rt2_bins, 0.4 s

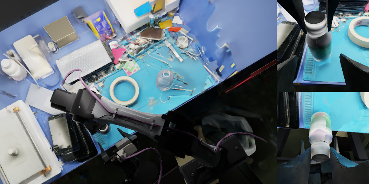R 286 25 121, 2 -1 -100, 11 -99 1, 31. L 244 24 77, 99 9 -9, 8 -99 -10, 76. Camera 111 -7 1306, 17 -10 -98, -51 -86 0

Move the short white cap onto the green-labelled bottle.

0 145 96 142 125 122 145 255 123 152 153 126 143 140 61
